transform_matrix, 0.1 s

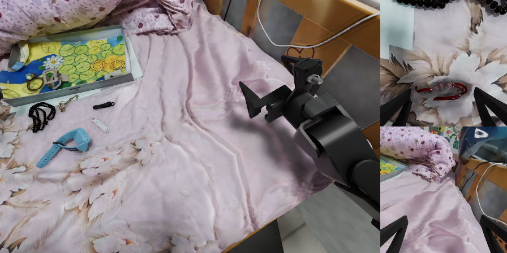R 492 -131 140, 91 42 -5, 41 -85 33, 99. L 408 543 19, -9 -2 -100, -79 -60 9, 83. Base. Camera 218 27 401, 48 0 -87, 0 -100 0
right matrix: -0.094 0.409 0.908 0.492 0.320 -0.851 0.417 -0.131 0.943 0.330 -0.051 0.140; gripper: 0.099
left matrix: 0.600 -0.794 -0.092 0.408 -0.799 -0.601 -0.020 0.543 -0.039 0.086 -0.996 0.019; gripper: 0.083
base: 0.000 0.000 0.000

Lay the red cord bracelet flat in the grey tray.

right matrix: -0.094 0.409 0.908 0.492 0.320 -0.851 0.417 -0.131 0.943 0.329 -0.051 0.140
left matrix: 0.600 -0.795 -0.088 0.409 -0.800 -0.600 -0.022 0.543 -0.035 0.084 -0.996 0.019; gripper: 0.084
base: 0.000 0.000 0.001
